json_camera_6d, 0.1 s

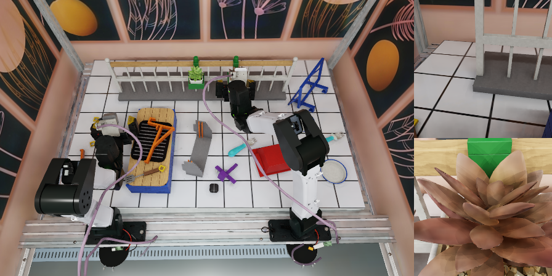R 108 -214 1047, -1 -69 72, 100 -1 0, 93. L -327 -60 970, -16 -80 58, 99 -14 7, 93. Camera 945, 0 -48 -88
{"right": {"position": [0.108, -0.214, 1.047], "rotation": [-0.004, -0.720, -0.694, 1.000, -0.009, 0.003], "gripper": 0.093}, "left": {"position": [-0.327, -0.060, 0.970], "rotation": [-0.025, -0.588, -0.808, 0.987, -0.144, 0.075], "gripper": 0.093}}

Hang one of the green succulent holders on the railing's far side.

{"right": {"position": [0.106, -0.215, 1.046], "rotation": [-0.001, -0.714, -0.700, 1.000, -0.010, 0.009], "gripper": 0.093}, "left": {"position": [-0.327, -0.060, 0.970], "rotation": [-0.025, -0.588, -0.809, 0.987, -0.144, 0.075], "gripper": 0.093}}
